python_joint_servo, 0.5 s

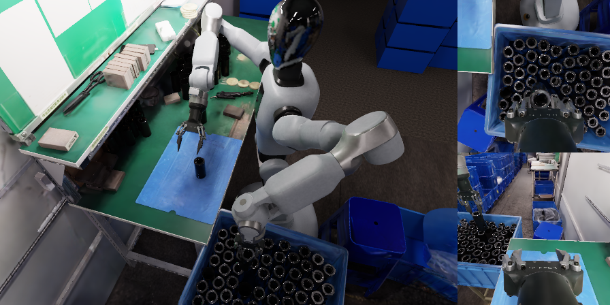R joints 46 59 -77 119 110 -22 10, 384 173 231, 24 78 -57, 96 -29 0, 75. L joints 36 50 28 -116 -17 -28 60, 175 551 130, -1 0 -100, -96 27 1, 46. Camera 257 899 1093, -3 -64 -77, -100 5 0
right.servo_j([0.804, 1.038, -1.339, 2.082, 1.921, -0.386, 0.169])
right.gripper.move(0.075)
left.servo_j([0.629, 0.869, 0.485, -2.021, -0.304, -0.491, 1.045])
left.gripper.move(0.046)

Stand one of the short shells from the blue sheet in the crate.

right.servo_j([0.824, 1.047, -1.362, 2.078, 1.931, -0.366, 0.162])
right.gripper.move(0.076)
left.servo_j([0.574, 0.785, 0.675, -2.011, -0.122, -0.459, 0.920])
left.gripper.move(0.030)
